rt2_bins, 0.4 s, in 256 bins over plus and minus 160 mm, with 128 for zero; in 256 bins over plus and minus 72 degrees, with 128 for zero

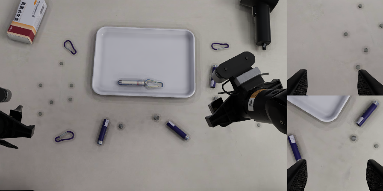R 229 -174 146, 33 22 -92, 49 -87 -4, 63. L 214 294 130, 62 -3 -78, -21 -97 -13, 51. Camera -6 11 856, 33 -1 -94, 1 -100 1

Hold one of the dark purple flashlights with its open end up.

0 118 186 93 104 159 154 143 141 109 81 129 167 108 202
